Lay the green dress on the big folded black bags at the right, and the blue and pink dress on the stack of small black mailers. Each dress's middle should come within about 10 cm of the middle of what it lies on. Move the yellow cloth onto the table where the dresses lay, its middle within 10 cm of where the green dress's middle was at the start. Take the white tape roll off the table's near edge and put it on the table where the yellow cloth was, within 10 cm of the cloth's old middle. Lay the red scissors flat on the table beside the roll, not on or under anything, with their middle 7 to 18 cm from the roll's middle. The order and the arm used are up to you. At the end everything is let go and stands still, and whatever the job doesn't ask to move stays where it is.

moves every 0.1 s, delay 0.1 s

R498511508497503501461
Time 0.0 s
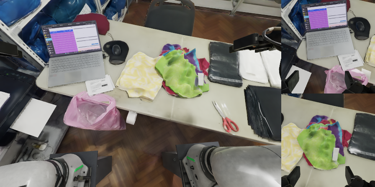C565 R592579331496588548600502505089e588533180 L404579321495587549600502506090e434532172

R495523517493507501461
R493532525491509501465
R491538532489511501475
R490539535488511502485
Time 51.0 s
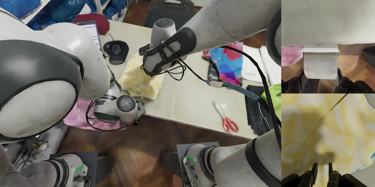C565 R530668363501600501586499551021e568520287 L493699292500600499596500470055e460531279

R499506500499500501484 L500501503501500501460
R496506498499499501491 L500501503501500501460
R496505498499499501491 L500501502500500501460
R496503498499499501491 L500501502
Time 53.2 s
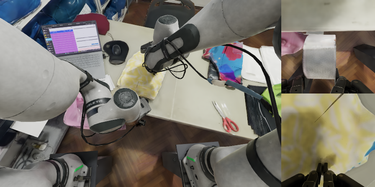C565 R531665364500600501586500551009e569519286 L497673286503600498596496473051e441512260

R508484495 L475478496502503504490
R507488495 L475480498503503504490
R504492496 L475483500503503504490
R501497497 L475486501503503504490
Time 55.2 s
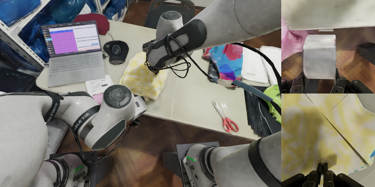C565 R534661362500600500586500551009e570516282 L490661285499600501595501470051e439506232

R499499502 L502501499
R499499502 L502501499
R499499502 L502501500
L502501500
L502501500
L502501500
L502501500
R514500500 L506495512
R528500501 L510489525
R541500501 L512486538
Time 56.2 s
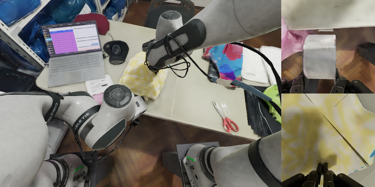C565 R534661363500600500586500551009e571517283 L491660285499600501596501470051e439506232

R551499500 L512486547
R555498498 L510491551
R554496496 L509497551
R552494494 L510502550
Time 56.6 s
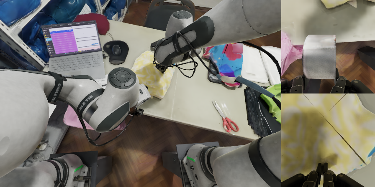C565 R546663365500600499586500551009e574517283 L493656298499600502595501469051e438506237

R551493493 L511504549498497499490
R550493492 L512505549498497499490
R550493492 L513505549498497499490
R550493492 L513505550498497500490
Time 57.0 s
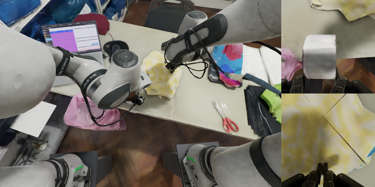C565 R560663366500600499586501551009e578516282 L495656312500600501595501468051e437508251

R550493493 L513504551
R550493493 L513504551
R550493493 L513504552
R549496493 L513504551
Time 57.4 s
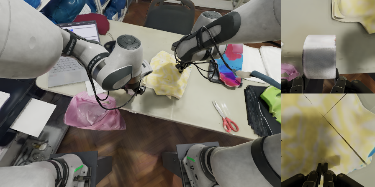C565 R574662366500600499586501551009e582515282 L497656326500600500595500469051e435512263

R548499493 L514504551
R542510493 L515504551
R536520493 L515504552
R523519493 L515504552
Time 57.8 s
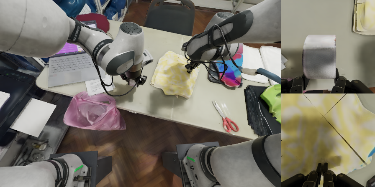C565 R588663366500600499586500551009e585515282 L499656340500600499595500470051e435517273

R513516494 L514504553
R506509495500500500540 L514504554
R505504495500500500540 L513504555
R505502496500500500539 L512511552
